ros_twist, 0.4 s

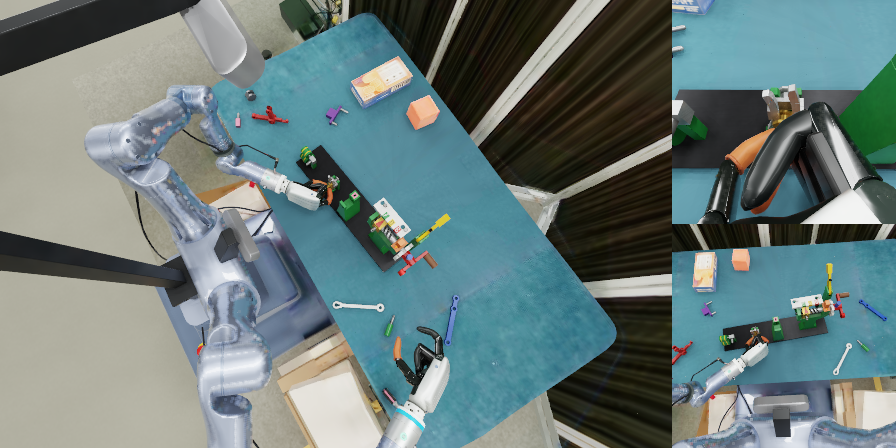R 302 -358 301, 10 100 0, 100 -10 0, 41, tips -39 90 119, -59 124 141, -43 77 79, -57 76 66, -73 78 56. L 357 105 46, 75 11 -65, 14 -99 0, 7, tips 11 98 112, 34 113 138, 30 83 80, 44 81 69, 59 84 56. Camera 197 -224 1051, 12 20 -97, 87 -50 0

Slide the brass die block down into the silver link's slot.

right_twist: {linear: {x: 0.000, y: 0.000, z: 0.000}, angular: {x: 0.00, y: 0.00, z: 0.00}}
right_gripper: {position: 0.042}
right_thumb: {thumb_x: 0.000, thumb_y: 0.000, thumb_z: 0.000}
right_index: {index_x: 0.000, index_y: 0.000, index_z: 0.000}
right_middle: {middle_x: 0.000, middle_y: 0.000, middle_z: 0.000}
right_ring: {ring_x: 0.000, ring_y: 0.000, ring_z: 0.000}
right_little: {little_x: 0.000, little_y: 0.000, little_z: 0.000}
left_twist: {linear: {x: 0.002, y: 0.000, z: -0.001}, angular: {x: 0.00, y: -0.01, z: 0.01}}
left_gripper: {position: 0.015}
left_thumb: {thumb_x: 0.000, thumb_y: 0.000, thumb_z: 0.000}
left_index: {index_x: 0.000, index_y: 0.000, index_z: 0.000}
left_middle: {middle_x: 0.000, middle_y: 0.000, middle_z: 0.000}
left_ring: {ring_x: 0.000, ring_y: 0.000, ring_z: 0.000}
left_little: {little_x: 0.000, little_y: 0.000, little_z: 0.000}
